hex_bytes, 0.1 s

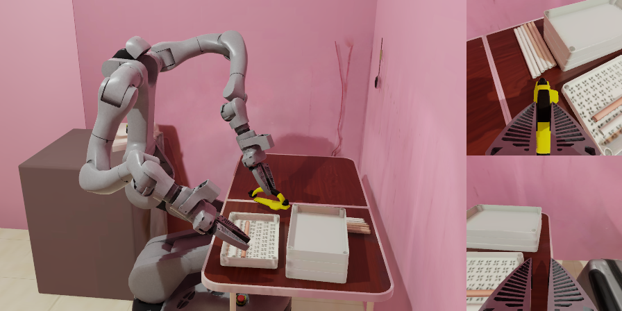R 32 724 1245, 81 58 -8, -10 1 -99, 31. L 140 754 1681, 41 87 -28, -56 -1 -83, 25. Camera 849, 0 34 94, 100 0 0

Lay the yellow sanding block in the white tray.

800800800800800800BBC81B85B7D97837FF8D9FFF
